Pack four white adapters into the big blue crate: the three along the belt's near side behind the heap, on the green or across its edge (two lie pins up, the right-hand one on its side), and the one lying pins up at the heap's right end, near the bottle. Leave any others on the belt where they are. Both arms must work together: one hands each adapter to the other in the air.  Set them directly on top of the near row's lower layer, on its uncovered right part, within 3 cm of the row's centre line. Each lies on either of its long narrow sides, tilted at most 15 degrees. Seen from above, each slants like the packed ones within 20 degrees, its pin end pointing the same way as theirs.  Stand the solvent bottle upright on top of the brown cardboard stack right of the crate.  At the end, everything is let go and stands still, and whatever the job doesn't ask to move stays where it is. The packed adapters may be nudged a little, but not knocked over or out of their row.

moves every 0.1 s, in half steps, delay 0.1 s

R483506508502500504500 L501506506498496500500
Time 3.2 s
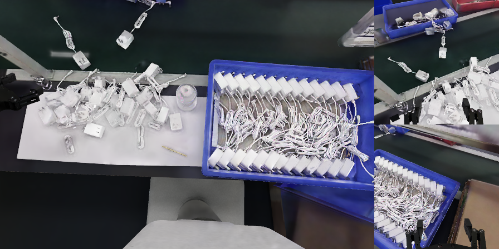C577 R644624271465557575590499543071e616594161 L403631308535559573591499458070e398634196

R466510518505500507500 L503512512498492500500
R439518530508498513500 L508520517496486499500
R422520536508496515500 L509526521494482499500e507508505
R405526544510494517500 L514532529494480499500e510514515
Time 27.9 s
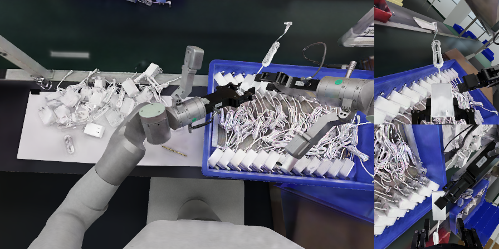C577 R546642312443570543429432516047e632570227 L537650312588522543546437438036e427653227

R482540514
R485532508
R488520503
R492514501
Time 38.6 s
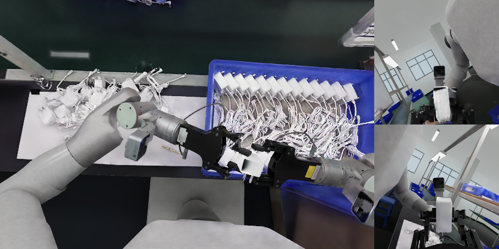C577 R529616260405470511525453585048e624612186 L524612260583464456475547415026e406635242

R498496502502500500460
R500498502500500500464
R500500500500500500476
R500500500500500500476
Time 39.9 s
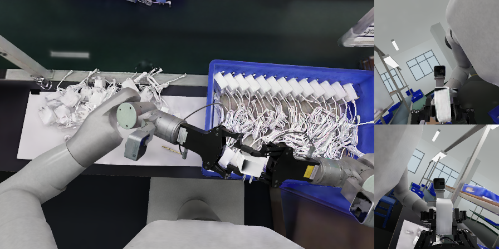C577 R528615260405469511525453585025e623614185 L524611260583464456476547415040e406635242

hold
hold
hold
L485506508
L472512516
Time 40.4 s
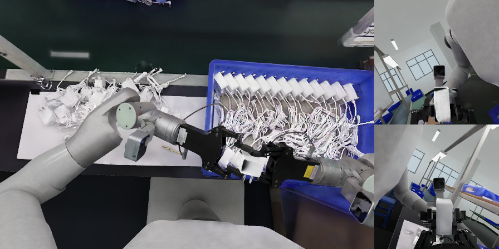C577 R528615260405469511525453585025e623614185 L523612260583465456475547415042e405635242

L453524528502500502500
L442532536504500503500
R516510502501498490490e503492496 L448550539519500524500
R531520504502498482490e512476499 L460562537533502540500e468442530
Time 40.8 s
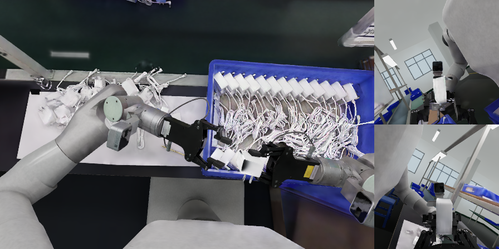C577 R528616260405471510524452585025e623613185 L514617265583469454472549417042e402631242

R551536508502496469490 L468560536540502545500e471436540
R565550506503494461490 L474562532542504547500
R582562508504492451490 L475560529542506547505
R592568509501492445490 L475558529542506547505
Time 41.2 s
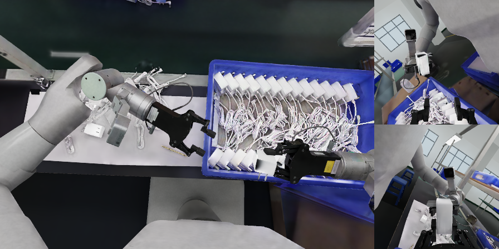C577 R539623262400493506509446583025e628605187 L508631271585512449453558433043e397621248

R596568510501492441490 L475560527542506547505e490444532
R596566510503492443490 L475560527542504547500e492442531
R596564512503492445490 L473560530542504549500
R596562512503492445490e515458520 L475558527542506549500
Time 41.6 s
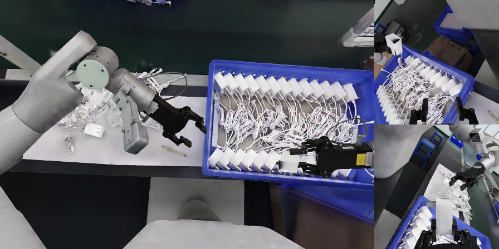C577 R559637263406533500481446582025e631595188 L502645278572555458431554453048e396612254

R596562512505492445490e513454523 L477560525542508549500
R596566508503490445490 L477560523542508549500e517464536
R596564506501490445490 L477560523542508549505e521460542
R596560510503492445490 L475560525542508549505
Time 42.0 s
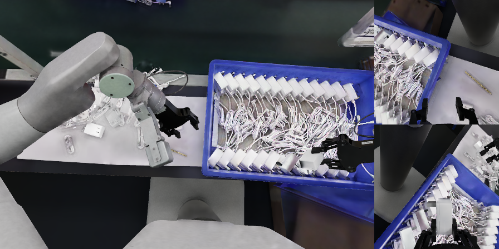C577 R579650266427568496455456578025e633589192 L496659285544588479412537470049e399606261

R588554513504492451490 L478556521538508548505
R582548512504492455490e506474519 L482554516536508544500e547444555
R568540510503494461490e506474515 L482544514531508536500
R554540497500494468490 L483536512526506531500
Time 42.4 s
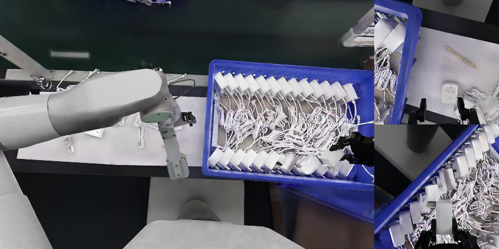C577 R598661269456590496438473574025e634586195 L491671291512599505403513480054e407598270

R536528497499494478490 L487528508517504524500e543458535
R524518501500496484490 L491520505512504517500e538460528
R512510500499498492490 L495508505507502509500
R500504498 L496502500
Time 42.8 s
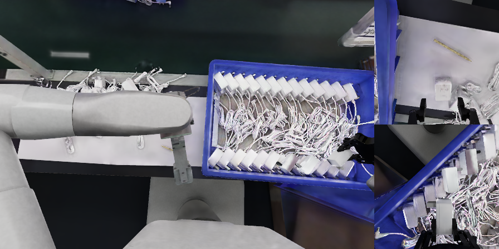C577 R605666269471595496433482572025e634584196 L489676293498599517401501483054e414591276

R500502496
R501504496
R502502498
R500502498
hold
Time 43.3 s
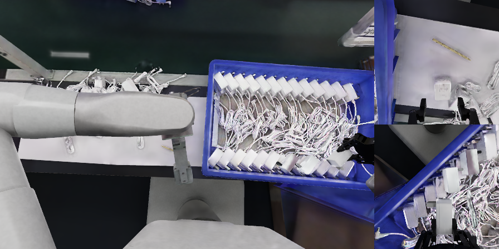C577 R605666269471595495433483572025e634584197 L489676293497598518401500484054e415591277

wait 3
R497514492495496495490 L498518502
R492526487491490489490 L497534504
R483542480486484484490 L495554507498498500500
R481552476481482480490 L495564507e517498510
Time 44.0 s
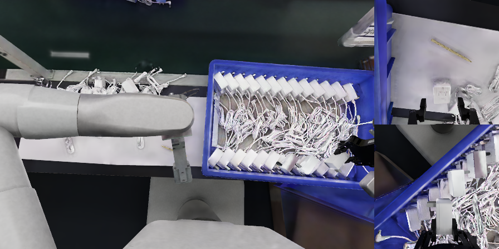C577 R605670267476597490429490570025e635583200 L488680294497598518401500483054e415592277

R484544482486486488490 L495554505e522484513
R491532493496492497490 L493536509
R498520498 L499522508
R502514498 L500516504
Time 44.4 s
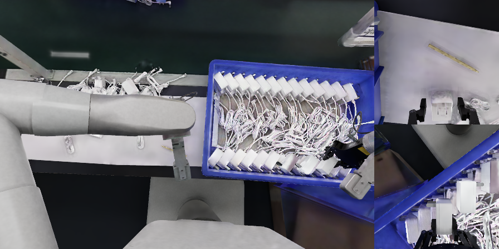C577 R602678265484597482424499565025e635579210 L488690295497599517401500483054e418591278

R502506500 L502508502500498498460e511484507
L500504500500498498460e509482507
L499498506502500502460
L502500502502500500465
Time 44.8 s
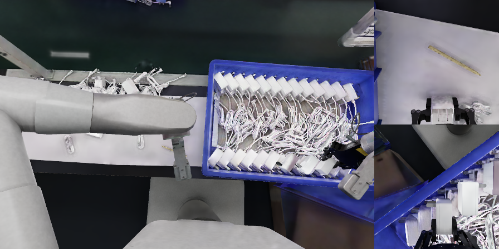C577 R602679265484597482424499565025e635579210 L488691295497599517402500482036e420590279

L502500502502500500465
L500500502500502500465
hold
hold
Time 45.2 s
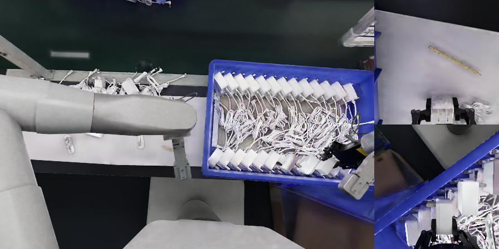C577 R602679265484597482424500565025e635579210 L488691295497598517402500483036e420589279

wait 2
R500500500500500500514 L500484500
R500500500500500500512 L500468500
R500500500500500500510 L502442502
L502426502e496438497
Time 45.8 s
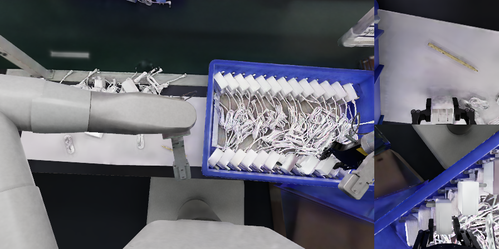C577 R602679265484597482424500565035e635579210 L487687295497599516402500482036e419586279

R500486502502502504500 L506408503e495424493
R500470502505506507500 L507398507504504500490
R498446512514512514507 L531402502499514492490
R495432521518518518507 L552408499494522487490
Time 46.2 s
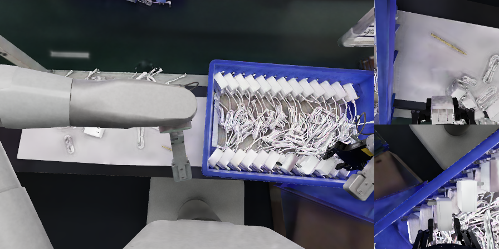C577 R602675264480597484426496567037e635581205 L489670294498599515401501485036e418575278

R468428534526518531511 L576434496490530483490e524456501
R443432543534514542507 L592458494488538481490e540466511
R423446544534508548505 L596476492486542482490
R409458544532502548500 L601484489483542480490
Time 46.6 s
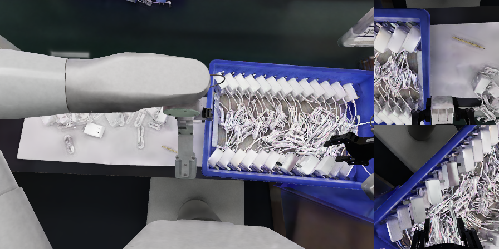C577 R594662272456590505438466570047e633586193 L505658292513599505401512508036e422569278

R402466539530500549500 L603488487483542478490
R402466537530498547500 L605488485483542478490
R407468534528498545500 L597488488485538480490
R413470531528498543500 L591490489486536482490
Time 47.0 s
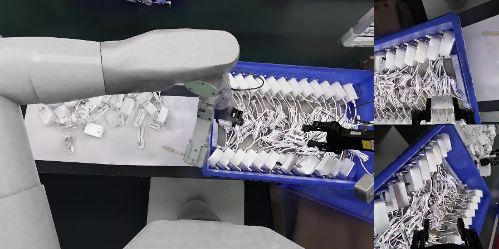C577 R574654280429566524456431558048e633589190 L525655289527596487411530535036e433573283

R429476527522498533500 L577492488488530483490
R442480521518498528500 L565492490488524487490
R458482517513498521500 L547494492491518491490e539534507
R471490512508498513500 L536496496495512493490e527532505
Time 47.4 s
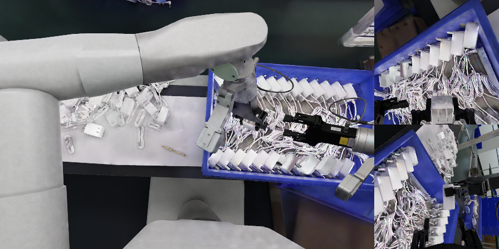C577 R560650285415542532475415546048e634589195 L539653287532591473424542550036e444578285

R487494508505500505500 L518498496498506496490
R496498502 L508498497
Re500492504 L504498498
R498496500e503492506
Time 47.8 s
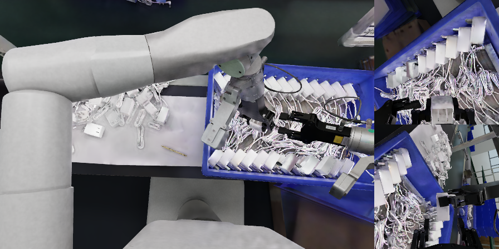C577 R558649287414538533478413544048e634588198 L542653287533590470427544552036e447581286

R498500496
R496500499
hold
hold
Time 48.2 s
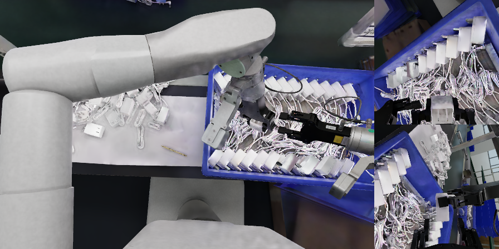C577 R558649287413538533478413544048e634587198 L542653287533590470427544552036e447581286

hold
hold
R487508510
R474518519
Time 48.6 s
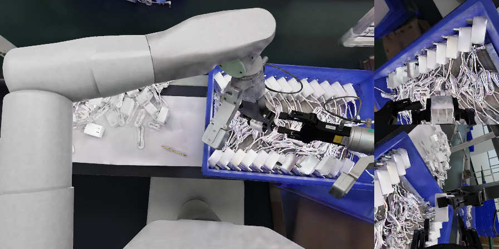C577 R557649287413537533479412544048e634585201 L543653286533590470427544552036e447581286

R468526518
R465532512497496494500
R472530502496496497500
R481520496
